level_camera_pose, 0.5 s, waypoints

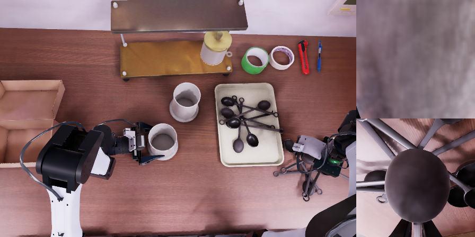R 488 773 94, 23 96 -14, 49 0 87, 11. L -16 813 164, 99 4 9, 9 0 -100, 84. Camera 864, 5 96 29, 100 -5 0
R622693274523596486549500587011 L496703291599504509509500400084

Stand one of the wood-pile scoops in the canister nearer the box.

R578670277494594535546472584000 L496703291599504509509500400070
